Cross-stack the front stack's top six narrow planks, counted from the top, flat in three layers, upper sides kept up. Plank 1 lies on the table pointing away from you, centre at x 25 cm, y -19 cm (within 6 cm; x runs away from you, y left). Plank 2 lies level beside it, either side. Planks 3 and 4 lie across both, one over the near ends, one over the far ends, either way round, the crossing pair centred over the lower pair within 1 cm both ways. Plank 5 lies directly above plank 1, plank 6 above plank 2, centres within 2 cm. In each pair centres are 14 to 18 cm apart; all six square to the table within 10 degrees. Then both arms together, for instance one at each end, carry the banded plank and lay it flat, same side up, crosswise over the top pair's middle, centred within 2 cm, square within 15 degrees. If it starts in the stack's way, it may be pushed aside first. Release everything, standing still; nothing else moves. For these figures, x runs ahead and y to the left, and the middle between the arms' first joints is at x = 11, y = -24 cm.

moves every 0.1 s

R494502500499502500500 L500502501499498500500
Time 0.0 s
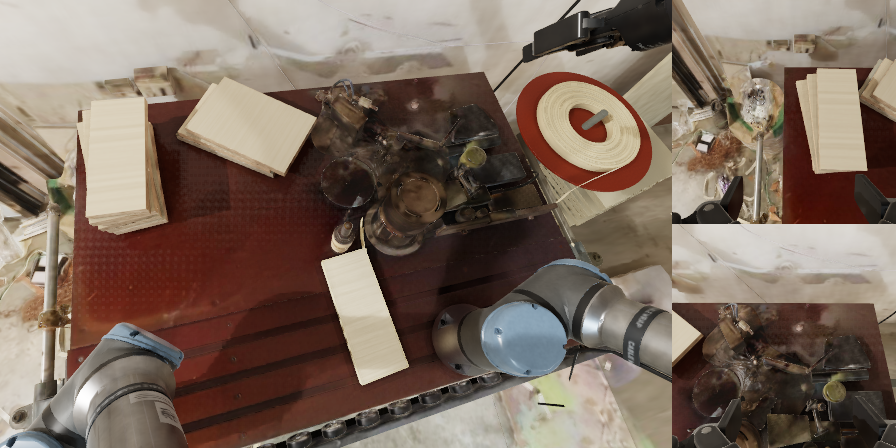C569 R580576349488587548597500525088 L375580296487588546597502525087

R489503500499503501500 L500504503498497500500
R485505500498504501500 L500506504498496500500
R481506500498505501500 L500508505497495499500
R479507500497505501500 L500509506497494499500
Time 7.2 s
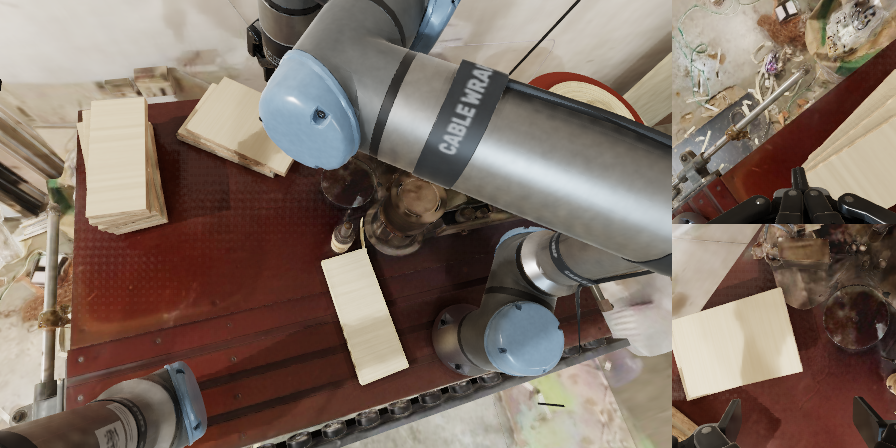C569 R488610348496598519578515439088 L376614320485597480542524587000

R478508500498506501500 L500507506497494499500
R477509500498506501500 L500508506497494499500
R477509500498506501500 L501508506497494500500
R476509500498506502500 L501508506497494499500
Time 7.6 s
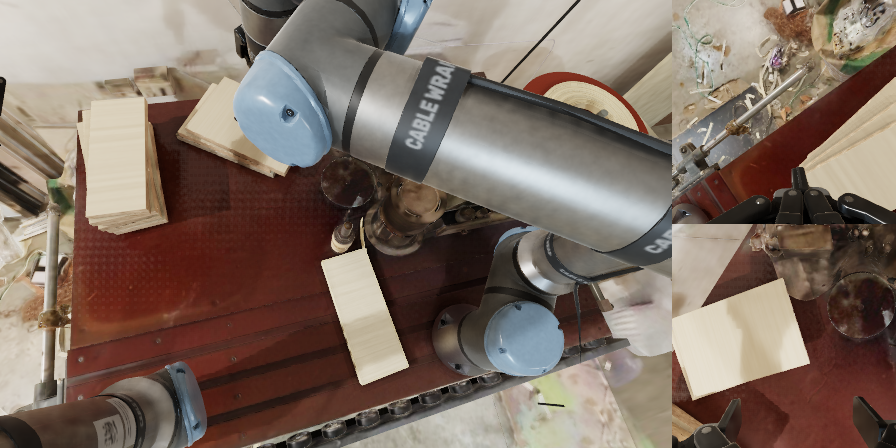C569 R482612348496599517574514434088 L376616321487596477537527589000

R476509500497506502500 L501508507497494499500
R476509500497506502500 L501508507496494499500
R476510500497506502500 L501508507496494499500
R476510500497506502500 L501508507496494499500
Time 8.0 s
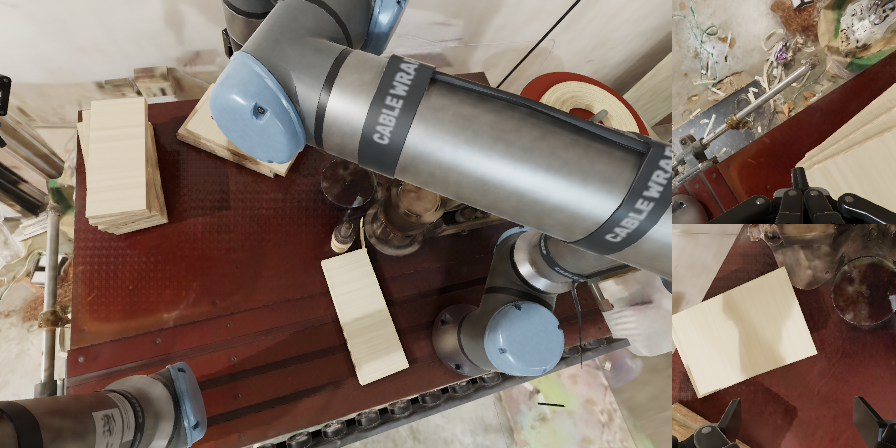C569 R478614348496599515571514431088 L376617323489596474533529590000

R478509500498505502500 L501508506497494500500
R477509499498505502500 L501508506497494500500
R477509499498505502500 L501508506497494499500
R477510499498506502500 L501508506497494499500
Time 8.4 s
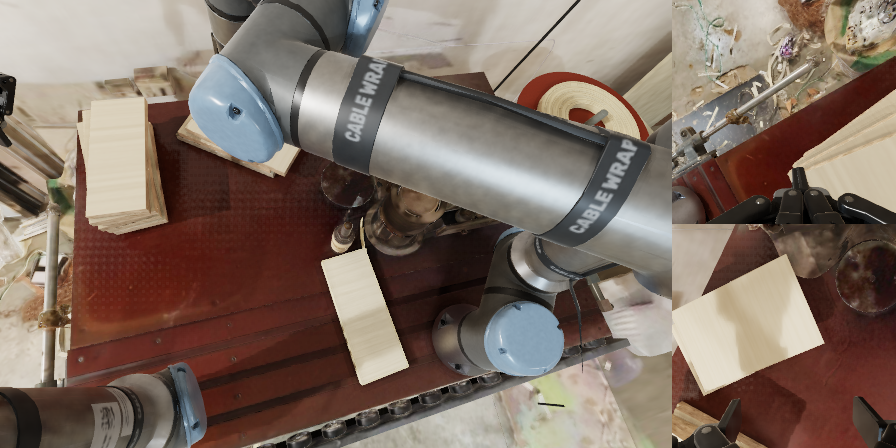C569 R472617348495599513567513427088 L376620324491595470528531591000

R476510500497506502500 L501508506497494499500
R476510500497506502500 L501508507496494499500
R476510500497506502500 L501508507496493499500
R476510500497506501500 L501508507496493499500
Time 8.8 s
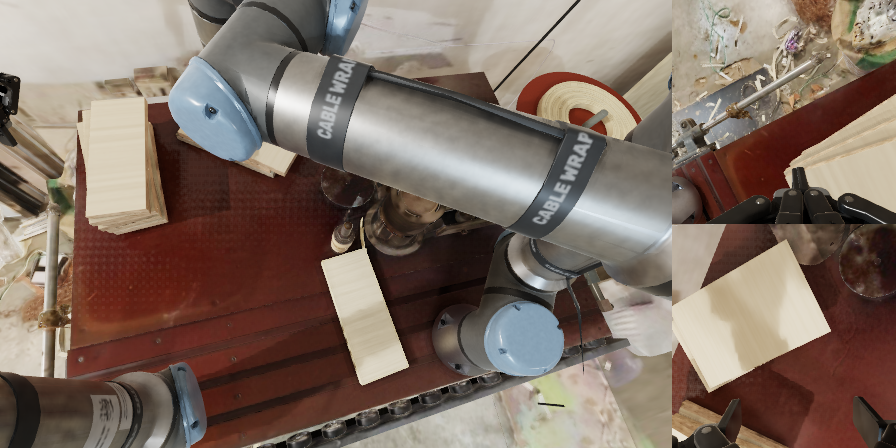C569 R467619348494599511563512424088 L376621325493594467524534591000

R477509500498506501500 L501507506497494499500
R477509500498506501500 L501507506497494499500
R477510499498506502500 L501508506497494499500
R477510499498506502500 L501508506497494499500
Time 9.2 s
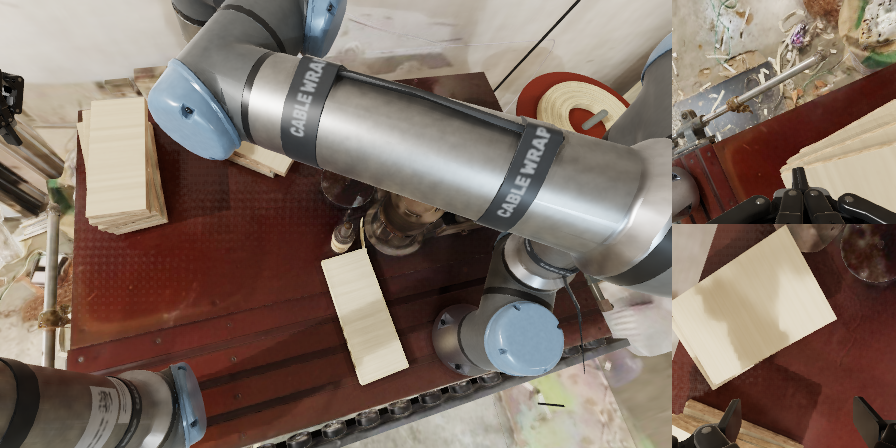C569 R461621348493599509559512420088 L377623327496593464519536591000

R476511499497506502500 L501508507496494499500
R476511500497506502500 L501508507496494499500
R476511500497506502500 L501508507496494500500
R476511500497506502500 L501508507496494500500
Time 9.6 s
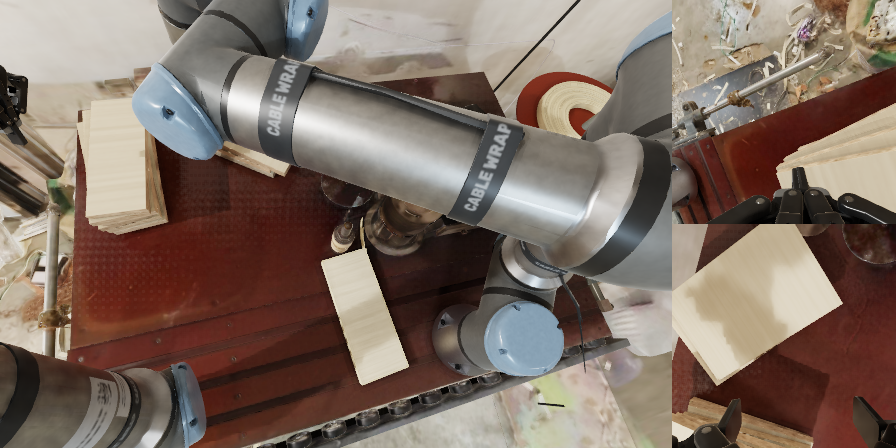C569 R457624348492599508556511418088 L377625328498592461515538591000

R477510500498506502500 L501508506497494500500
R477510499498506502500 L501508506497494499500
R477510499498506501500 L501508506497494499500
R477510499498506501500 L501508506497494499500
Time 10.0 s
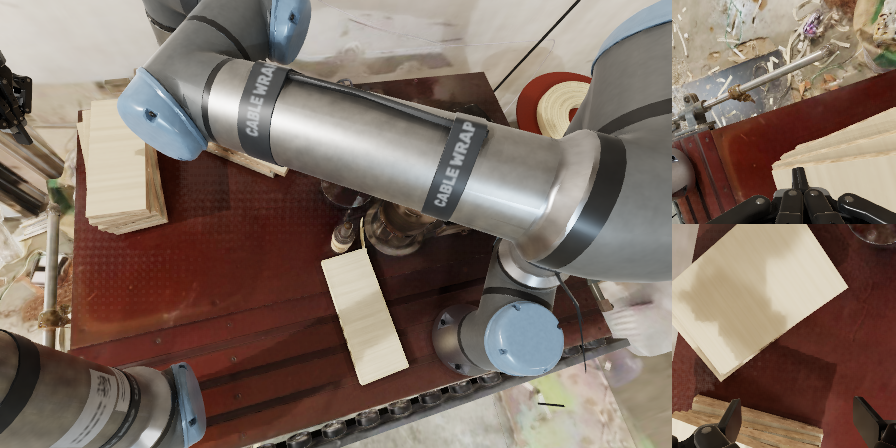C569 R451627348491599506551510414088 L377627329500591459510541591000

R477510500498506501500 L500508506497494499500
R476511500497506502500 L500508506496493499500
R476511500497506502500 L500508507496493499500
R476511500497506502500 L500508507496493499500
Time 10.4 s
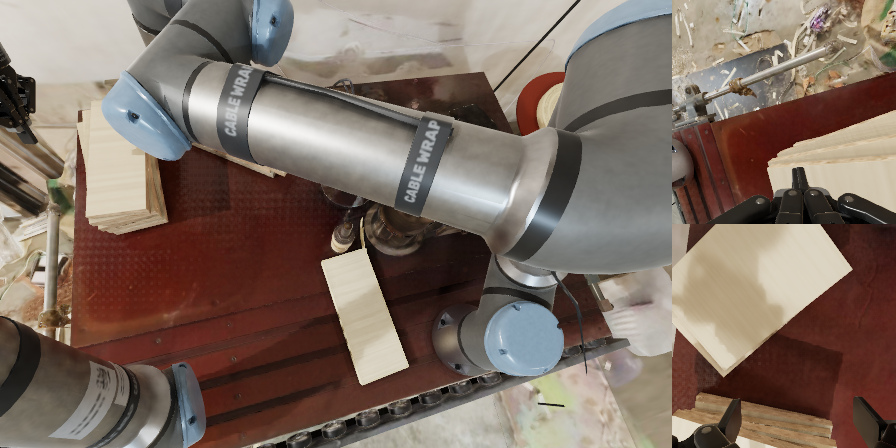C569 R446629348491599505547509412088 L377628331503590456507543590000

R477510499498505502500 L500508506497494499500
R477510499498505502500 L500508506497494499500
R477511499498505502500 L500508506497494499500
R477511499497506502500 L500508506497494499500
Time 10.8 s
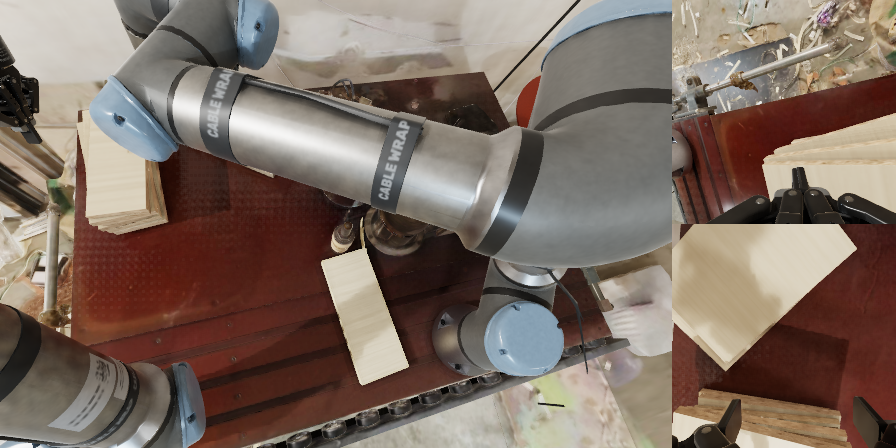C569 R440632348489599503542507410088 L377631332506589454502546589000

R476511500497506502500 L500508506496493499500
R476511500497506502500 L500508506496493499500
R476511500497506502500 L500508507496493499500
R476511500498506501500 L500508507496494499500
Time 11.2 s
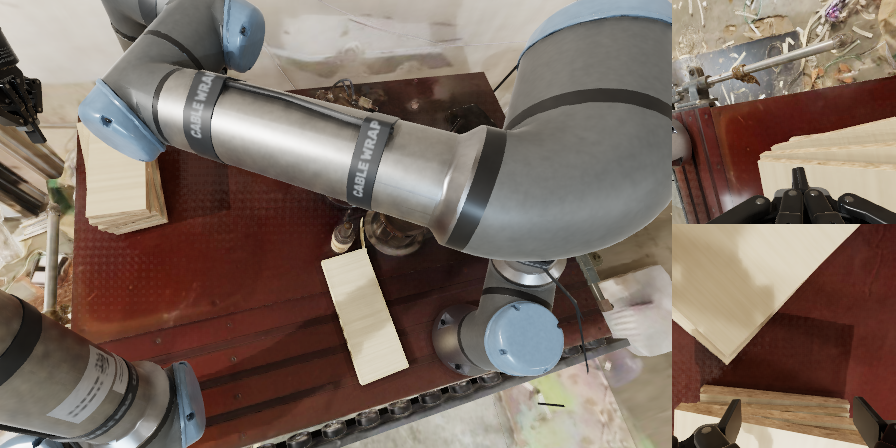C569 R436634348488599501538506408088 L377632333509587452498549587000

R477511499498506501500 L500508506497494500500
R477511499498506501500 L500508506497494500500
R477511499498506502500 L500508506497494500500
R478511499498505502500 L500508506497494499500
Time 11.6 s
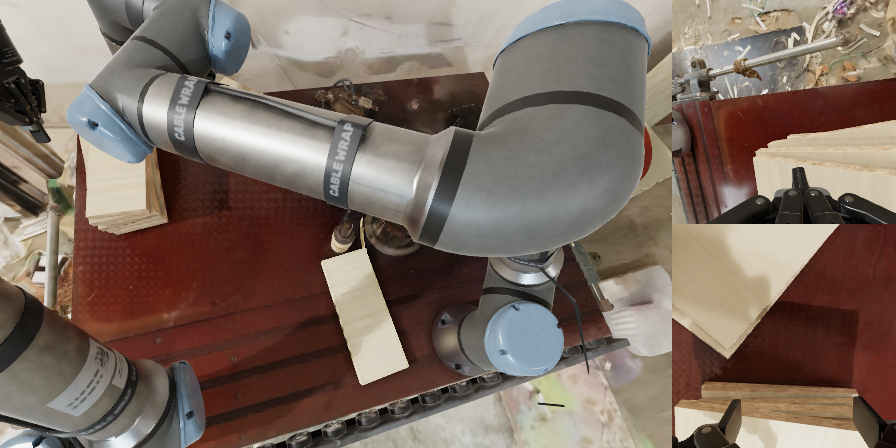C569 R430636347487599500533505406088 L378634335512586450494551586000

R479510500498505502500 L500508506497494499500
R480510500498505502500 L500507505497495499500
R482509500498504501500 L500507505497495499500
R483508499498504501500 L500506505498496499500
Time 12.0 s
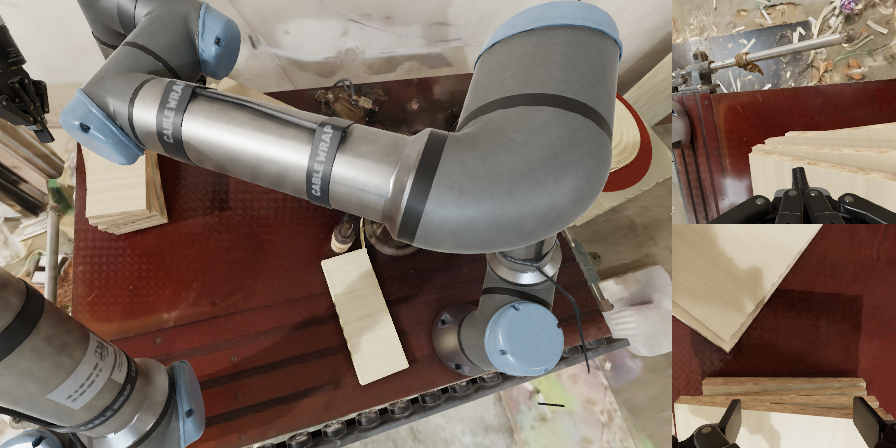C569 R426639347486599499529503404088 L378636336514584448490553584000

R485507499498504501500 L500505504498496499500
R486507499498503501500 L500505504498496500500
R488506499498503501500 L500504503498496500500
R489506500499503501500 L499504503498497500500
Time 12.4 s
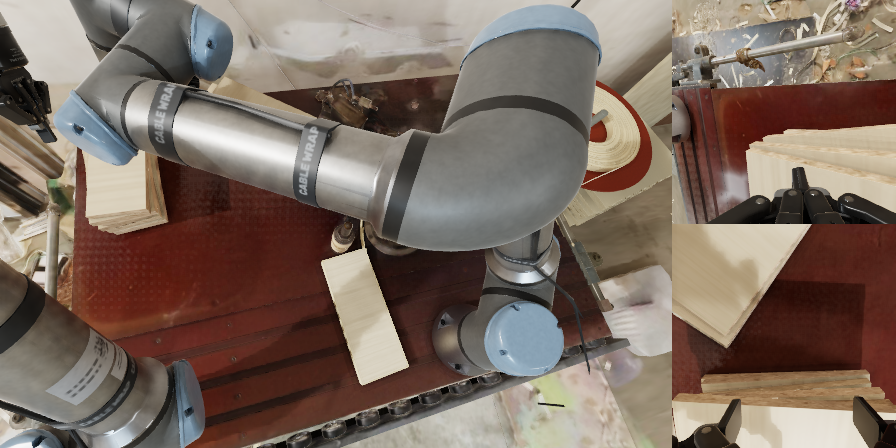C569 R422641347485599498526502403088 L378637337517583447487555583000

R490505500 L499504503498497500500
R492504500 L499503502
R492503499 L500503502
R493503499499501500500 L500502502
